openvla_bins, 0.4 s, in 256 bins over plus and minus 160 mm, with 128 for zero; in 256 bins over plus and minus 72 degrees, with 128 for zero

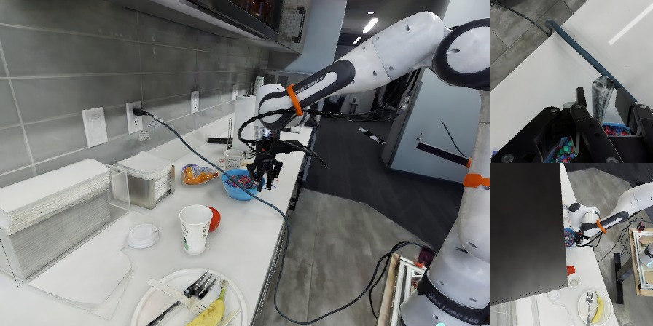R 68 86 839, -2 97 26, -87 11 -47, 37. Camera 500, 11 -91 -40

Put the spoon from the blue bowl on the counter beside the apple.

129 127 126 128 128 128 0
